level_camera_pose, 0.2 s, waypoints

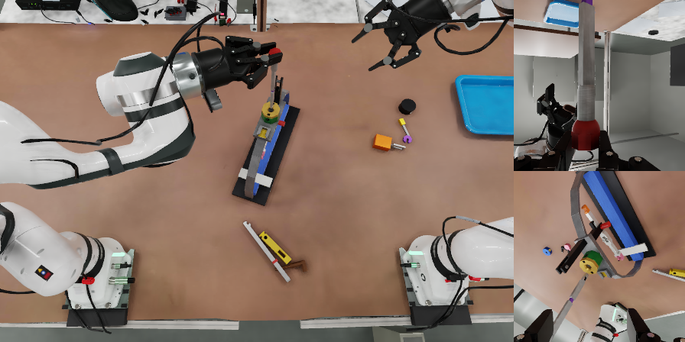R 246 561 504, -66 75 -10, 55 39 -74, 70. L 36 529 478, 90 13 42, -42 1 91, 26. Camera 1046, 0 93 36, 100 0 0
R561640376434575490555539426070 L509632370590513542458501591026

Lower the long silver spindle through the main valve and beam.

R561640376434575489555538426070 L510633371590513542458501591000
